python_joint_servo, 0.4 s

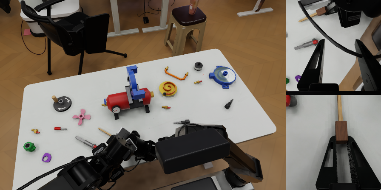R joints 66 132 -64 -31 -22 13, 270 128 16, 65 55 -52, 66 -75 4, 15. L joints -58 80 -56 40 19 15, 169 153 140, 50 -23 -83, -83 -40 -39, 42. Camera -51 109 805, 55 -16 -82, -27 -96 0
right.servo_j([1.158, 2.306, -1.121, -0.541, -0.379, 0.220])
right.gripper.move(0.015)
left.servo_j([-1.008, 1.390, -0.976, 0.696, 0.323, 0.259])
left.gripper.move(0.042)

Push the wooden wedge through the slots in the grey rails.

right.servo_j([1.115, 2.152, -1.157, -0.336, -0.289, 0.379])
right.gripper.move(0.000)
